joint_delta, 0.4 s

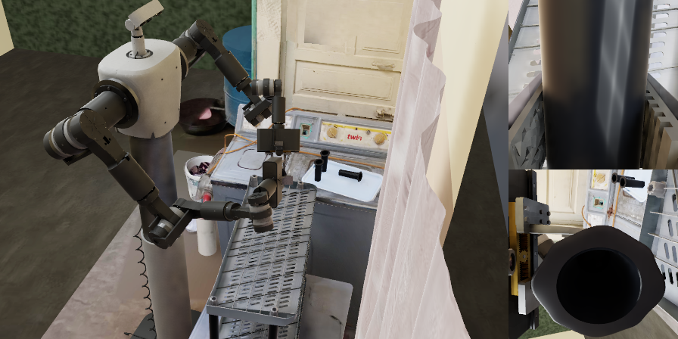R joints -57 95 107 -83 65 116 12, 552 -113 729, -6 94 -34, 13 -33 -94, 80. L joints -137 -99 149 -96 -38 88 -9, 526 -51 699, 19 -54 -82, -93 -36 2, 31. Camera 963 -1469 1715, -29 77 -56, 94 35 0

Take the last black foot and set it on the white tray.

R567465533533522545528501 L454555427451420559522469
